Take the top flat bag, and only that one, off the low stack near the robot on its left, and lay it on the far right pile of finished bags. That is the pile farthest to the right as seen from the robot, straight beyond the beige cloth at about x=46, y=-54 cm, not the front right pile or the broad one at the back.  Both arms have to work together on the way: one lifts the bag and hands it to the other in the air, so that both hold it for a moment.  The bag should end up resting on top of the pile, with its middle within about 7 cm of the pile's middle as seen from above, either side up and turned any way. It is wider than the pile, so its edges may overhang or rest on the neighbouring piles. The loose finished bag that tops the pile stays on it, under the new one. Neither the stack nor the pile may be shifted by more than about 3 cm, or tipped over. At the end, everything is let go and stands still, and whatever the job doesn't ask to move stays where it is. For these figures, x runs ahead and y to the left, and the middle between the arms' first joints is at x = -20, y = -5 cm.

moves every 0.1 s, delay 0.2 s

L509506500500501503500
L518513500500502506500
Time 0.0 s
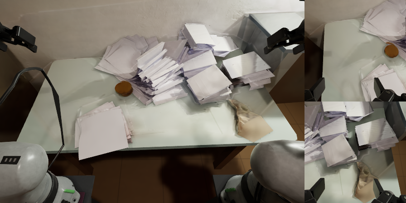C551 R604582365500588547600501499088e586536215 L400580363498587549600503498088e417537212

L534524501501504512493
L548533502503505517493
L561541501504506522489
L567547499505507525495
L568549498505507527490
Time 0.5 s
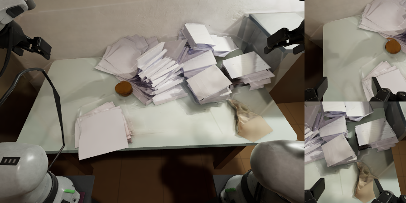C551 R604582365500588547600501499088e586536215 L410587364490587548599515493080e418538212

L567549499505508527494
L566551496505508528489
L566554493504509528494
L561559482503510528490
L557560472502510528494
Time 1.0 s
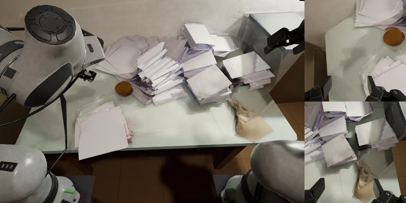C551 R604582365500588547600501499088e586536215 L436606362465577554586549485065e423537213

L546558459502509527490
L535556449502508526495
L519551439502507524493
L509547433503506523500
L500543427503506520494
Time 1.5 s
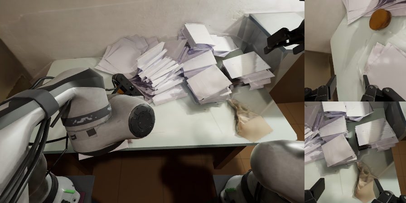C551 R604582365500588547600501499088e586536215 L452629348448559562560577477052e430535217

L495542423502505519500
L492542420501505518494e499495504
L491542419501504517500
L493547430501503514500
L495552442501501511500
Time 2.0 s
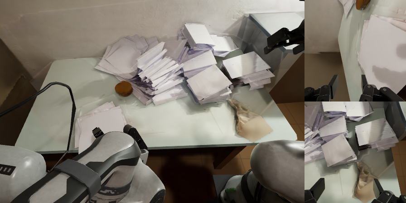C551 R604582365500588547600501499088e586536215 L451646321441541569533591475044e429535216

L497551464501499507500
L500548482501497504500
L502537496502496502500
L505531503502497501500
L505520504
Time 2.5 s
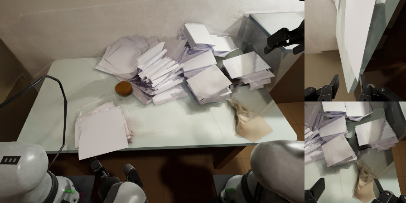C551 R604582365500588547600501499088e586536215 L447664303439534572521594474042e435541213

L506513502
L505509501
L505507500
L504506500
L504506500
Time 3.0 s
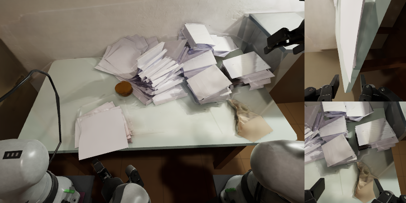C551 R604582365500588547600501499088e586536215 L448669304438532571521595476042e441547211

L503505500
L503504501
L502502501
hold
hold
